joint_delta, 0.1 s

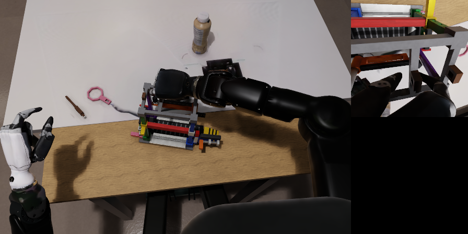R joints -89 -26 86 18 -15 -5 12, 525 70 187, 30 16 -94, 19 96 23, 22, tips -1 93 171, -1 138 178, -14 100 120, -32 100 120, -50 102 118. L joints -8 33 18 -23 15 2 6, 419 343 323, 80 -60 1, 36 50 78, 24, tips -1 101 164, -4 142 174, 7 102 116, 26 106 115, 44 111 111. Camera 117 64 872, 44 -3 -90, -8 -100 0

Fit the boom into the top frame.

R493494496494501500502506t500501500i500499500r500500500 L500500500500500500500505t500500500i500500500
